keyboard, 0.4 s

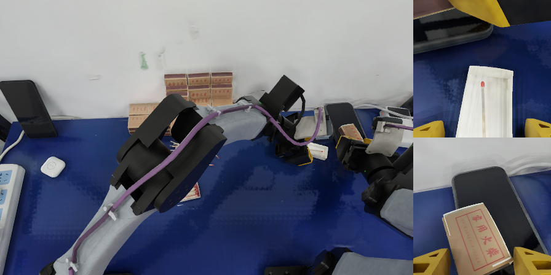R 370 546 280, 10 50 86, 99 2 -13, 41. L 271 591 283, 79 59 -15, -16 -3 -99, 50. Camera 604, 2 89 46, 100 -2 0

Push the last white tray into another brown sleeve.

R> x6 L> e1 x7
